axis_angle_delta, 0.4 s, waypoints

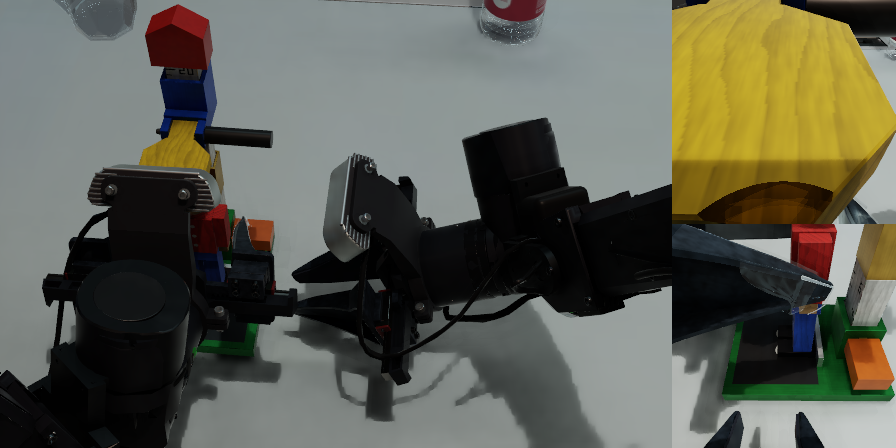R 374 22 43, 2 91 -40, 100 -2 0, 26. L 389 107 92, 97 -2 -24, -2 -100 1, 68. Camera -31 -29 623, 63 5 -77, 7 -100 0

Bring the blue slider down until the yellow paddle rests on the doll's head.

right position: 3.5 -1.8 7.0; rotation: 0.61 -0.79 0.11 2.3; gripper: 3.8
left position: -5.5 0.7 0.9; rotation: -0.10 0.34 -0.93 3.0; gripper: 6.9
